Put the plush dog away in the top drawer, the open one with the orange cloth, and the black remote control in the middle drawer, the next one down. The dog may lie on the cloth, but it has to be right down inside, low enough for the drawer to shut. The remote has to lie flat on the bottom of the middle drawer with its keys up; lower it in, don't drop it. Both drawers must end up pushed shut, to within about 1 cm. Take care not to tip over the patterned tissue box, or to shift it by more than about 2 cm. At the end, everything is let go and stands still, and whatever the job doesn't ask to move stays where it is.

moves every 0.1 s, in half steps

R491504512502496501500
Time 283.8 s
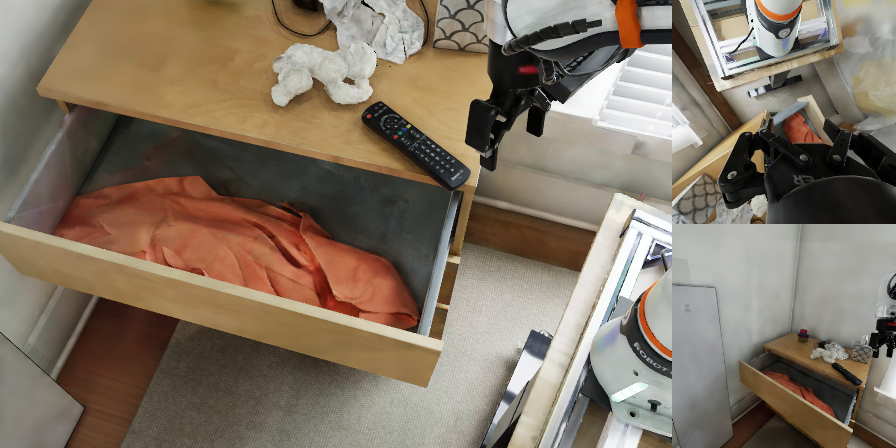C560 R559681380510596474425490435088e634577318

R481506525501492503500
R464512548503484503500
R448516570505478504500
R443516578505478504500
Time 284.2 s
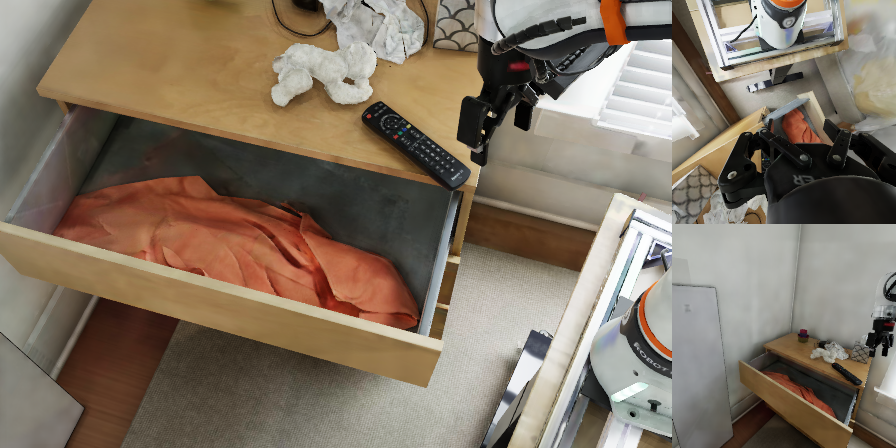C560 R555682384508597476429489430088e630575322

R439518588506476502500
R437518591506474502500
R435518597506472502500
R450514577504478501500
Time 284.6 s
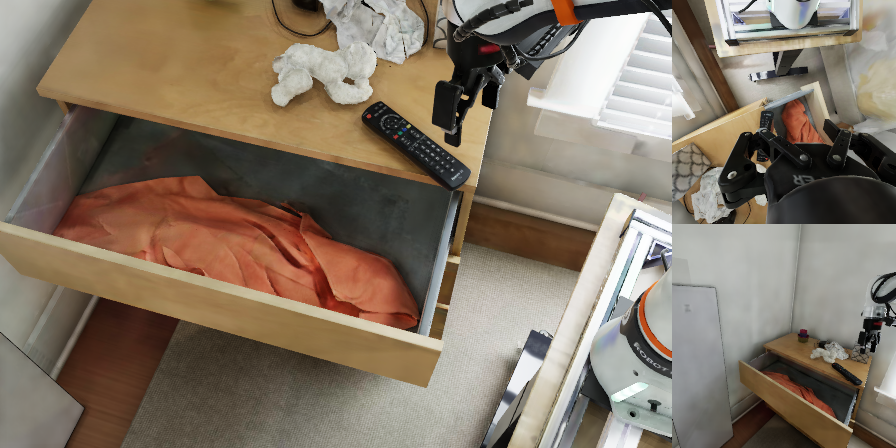C560 R547685395508597479438489422088e621573330

R450514577504478501500
R446514582506476502500
R438514589507474503500
R451510573506480502500
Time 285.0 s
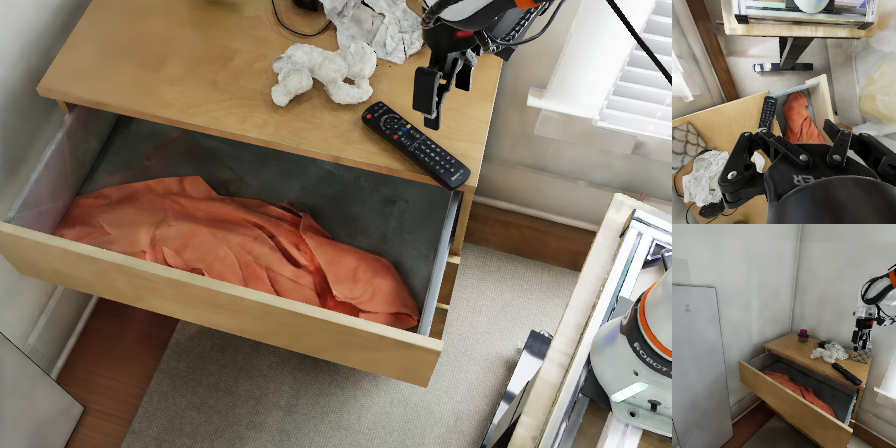C560 R540687404508598482446489416088e612572337

R450514577506478502500
R446516582506476502500
R437516591507474505500
R449512574506480502500
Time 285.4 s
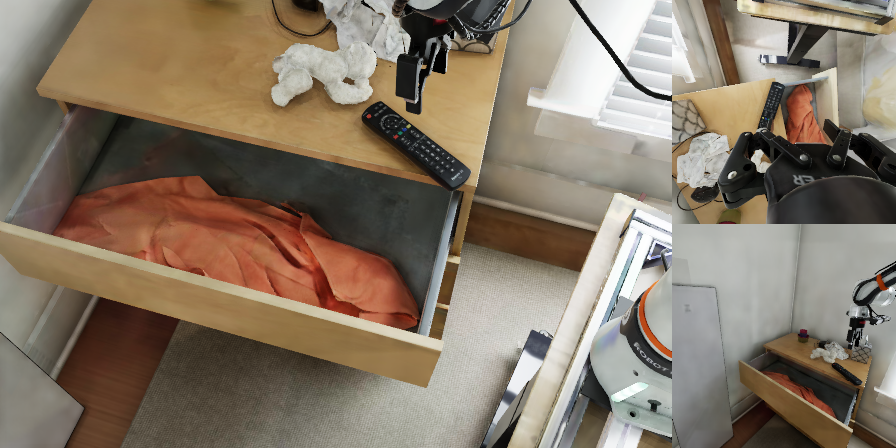C560 R534689413508599485456490411088e604573343

R446514575506480502500
R440516579505478504500
R434516590506474507500
R445512573504480506500
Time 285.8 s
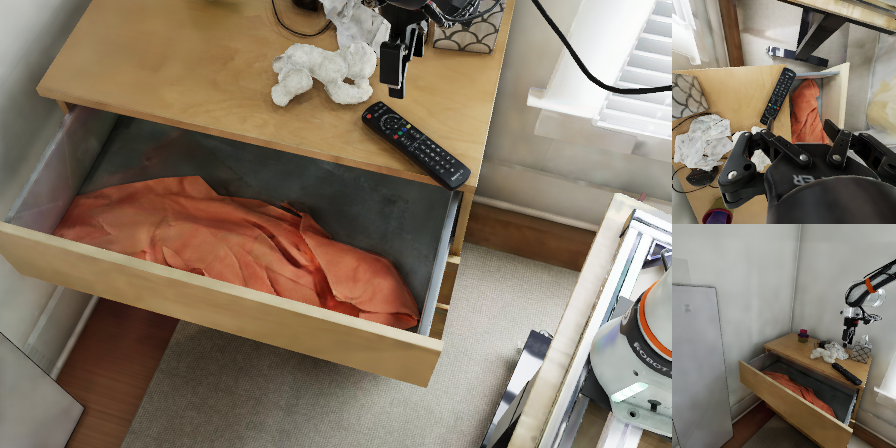C560 R528692422508599489465492407088e596575349

R442514574504480506500
R439514577504478506500
R431516586505476509500
R444512570504482506500
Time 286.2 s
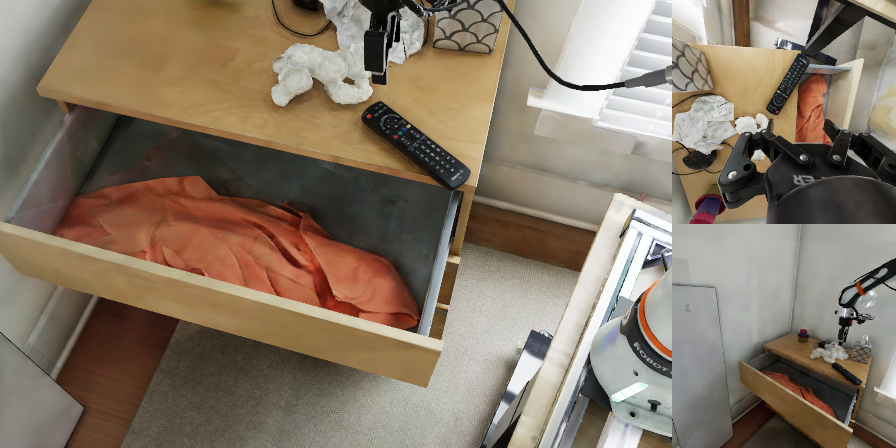C560 R521694431507599492475494403088e589578354

R442516576504482506500
R439516581504478506500
R431516591505476509500
R444512575503482508500
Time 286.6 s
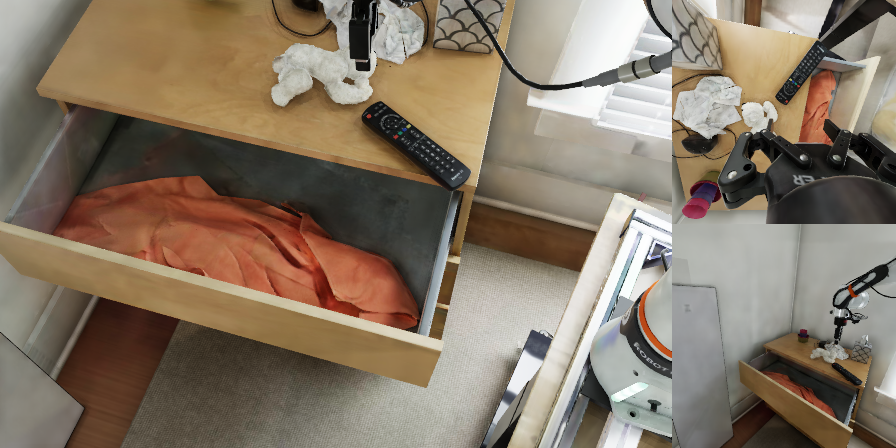C560 R514696440506600495485496401088e582582360

R442514576503480508500
R438516581503478508500
R432514585503476508500
R440512573503482508500
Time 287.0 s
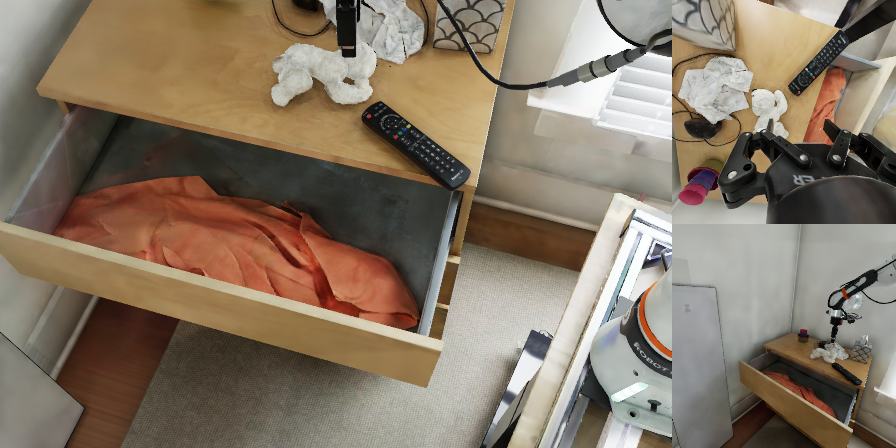C560 R508698449505600497495497400088e576587365

R443514566503484508500
R449510557501484507500
R453508552501486507500
R456504549501488507500
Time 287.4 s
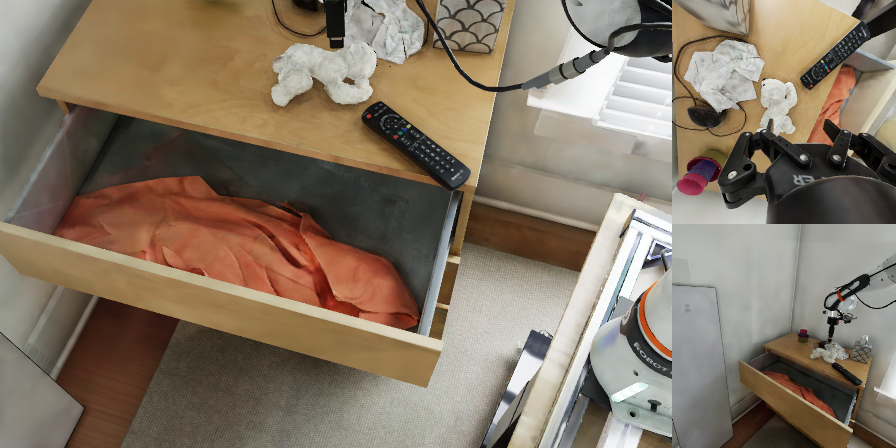C560 R503700456504600499502499400088e572592369

R463504543501490507500
R466502536500490506500
R470500531500492506500
R471500529500492504500
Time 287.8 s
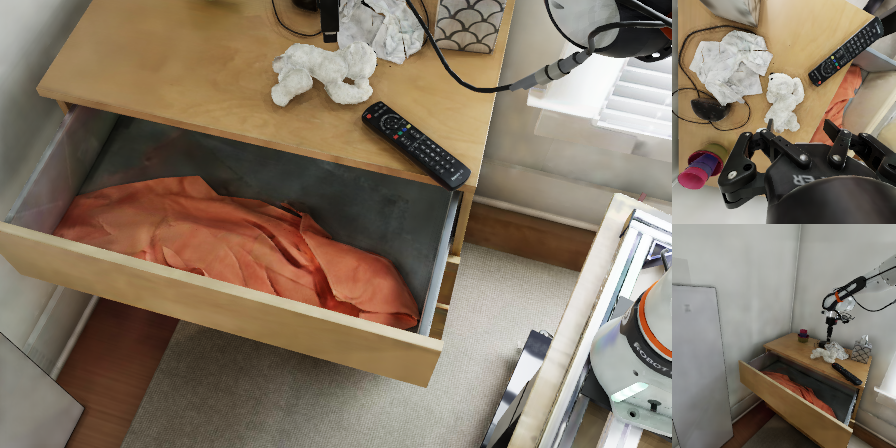C560 R500701460502600500506500400088e570595372

R472500527500492504500
R472500526500492504500
R478498522499494504500
R483498517
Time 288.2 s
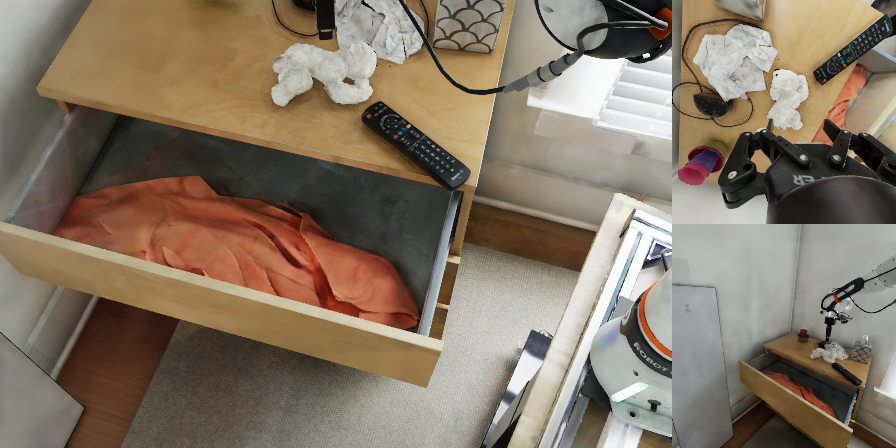C560 R498702462502600501508501400088e569596373

R486496514
R487494510
R488494508
R489494506
